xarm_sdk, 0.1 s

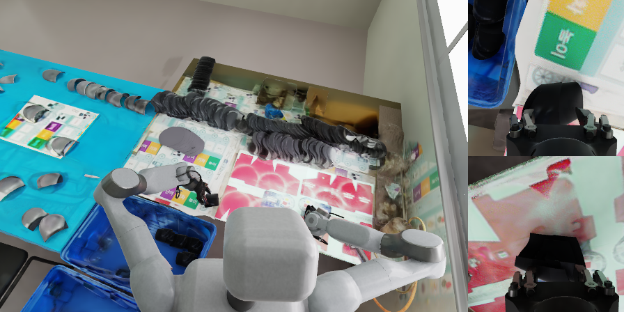R 417 -390 55, 41 -29 -86, 58 82 1, 53. L 503 152 56, 0 -34 -94, 100 -1 0, 66. Camera -88 24 1332, 56 0 -83, 2 -100 1
right.set_servo_cartesian([417.4, -389.6, 55.4, 179.6, 30.2, 144.6])
right.set_gripper_position(506)
left.set_servo_cartesian([502.5, 152.3, 56.2, -180.0, 19.8, 89.4])
left.set_gripper_position(624)

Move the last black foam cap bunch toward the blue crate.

right.set_servo_cartesian([415.1, -388.9, 69.7, 179.7, 30.0, 144.8])
right.set_gripper_position(117)
left.set_servo_cartesian([502.7, 150.7, 73.0, -180.1, 19.9, 89.2])
left.set_gripper_position(246)
